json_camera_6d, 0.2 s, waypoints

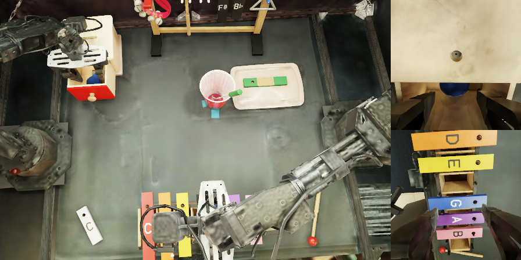R 25 192 599, -16 29 94, -7 -96 29, 59. L -307 -154 858, 1 30 95, 99 -10 2, 52. Camera 854, -1 -28 -96
{"right": {"position": [0.025, 0.192, 0.599], "rotation": [-0.984, 0.018, -0.176, -0.068, -0.956, 0.285], "gripper": 0.059}, "left": {"position": [-0.307, -0.154, 0.858], "rotation": [-0.106, -0.949, 0.297, 0.994, -0.105, 0.022], "gripper": 0.052}}

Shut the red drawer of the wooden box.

{"right": {"position": [0.025, 0.192, 0.599], "rotation": [-0.984, 0.018, -0.175, -0.068, -0.956, 0.284], "gripper": 0.060}, "left": {"position": [-0.306, -0.165, 0.819], "rotation": [-0.089, -0.956, 0.280, 0.996, -0.090, 0.010], "gripper": 0.051}}
